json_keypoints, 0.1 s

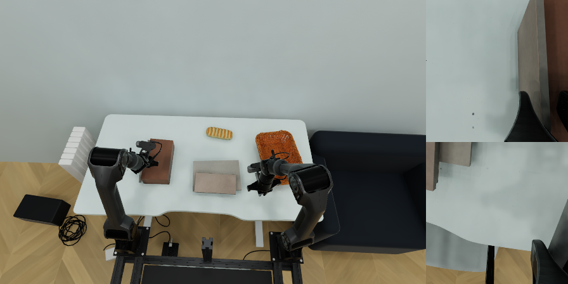R 216 -227 106, -13 -3 -99, 25 -97 0, 14. L 365 334 97, 54 20 -82, -3 -97 -25, 29. Camera -159 -10 1138, 52 1 -85, 4 -100 1
{"right": {"points": [232.5, -222.8, 225.1, 212.2, -210.3, 106.3, 220.6, -242.8, 106.2]}, "left": {"points": [299.7, 309.9, 195.0, 364.4, 309.7, 91.0, 365.7, 357.4, 103.4]}}

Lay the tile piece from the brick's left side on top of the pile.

{"right": {"points": [232.5, -222.7, 225.2, 213.3, -213.5, 106.3, 220.0, -239.4, 106.3]}, "left": {"points": [304.9, 311.1, 187.2, 371.1, 313.8, 84.8, 372.3, 356.7, 96.3]}}
